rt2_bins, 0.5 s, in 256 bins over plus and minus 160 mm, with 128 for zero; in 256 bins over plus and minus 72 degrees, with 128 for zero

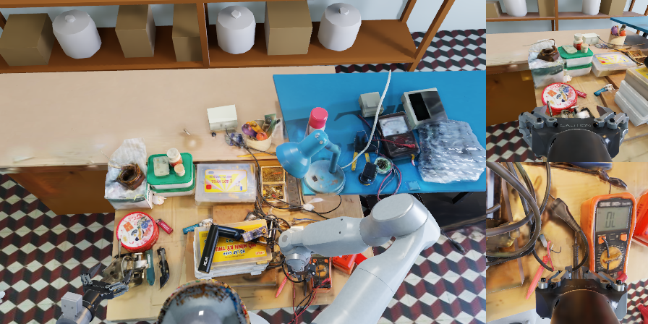R 261 -290 18, -17 -23 -96, -12 -96 25, 17. L 293 324 200, 78 -22 -59, -26 -97 3, 101. Camera -7 -47 1363, 49 -3 -87, -5 -100 1

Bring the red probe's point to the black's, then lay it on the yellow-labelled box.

0 128 128 123 128 128 128 216 128 128 128 128 128 128 0
